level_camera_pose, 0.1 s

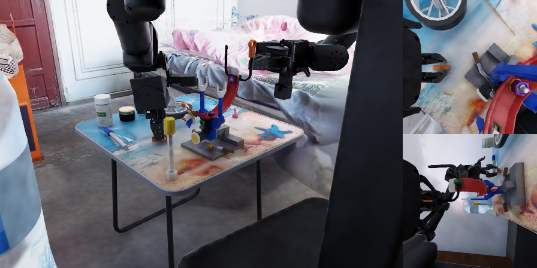R 146 224 990, -75 -2 -66, 66 0 -75, 5. L -122 431 990, 13 99 -3, -11 -2 -99, 26. Camera 461, 0 40 92, 100 0 0
R537556497425498434566500425005 L470608498513599497489498401026

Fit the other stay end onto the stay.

R537556497425498434566500425000 L470609498513599497489498401026
